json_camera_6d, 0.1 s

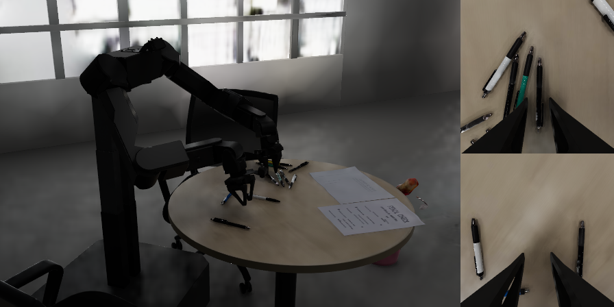R 54 156 1739, 29 94 19, -45 31 -84, 42. L 162 69 2035, 13 99 2, -94 12 -32, 34. Camera 797, 0 -94 -34
{"right": {"position": [0.054, 0.156, 1.739], "rotation": [0.846, -0.158, -0.509, -0.448, 0.307, -0.840], "gripper": 0.042}, "left": {"position": [0.162, 0.069, 2.035], "rotation": [0.317, -0.025, -0.948, -0.940, 0.125, -0.318], "gripper": 0.034}}

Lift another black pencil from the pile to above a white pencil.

{"right": {"position": [0.056, 0.154, 1.736], "rotation": [0.839, -0.172, -0.516, -0.452, 0.305, -0.838], "gripper": 0.042}, "left": {"position": [0.157, 0.083, 2.038], "rotation": [0.312, -0.010, -0.950, -0.943, 0.121, -0.310], "gripper": 0.035}}
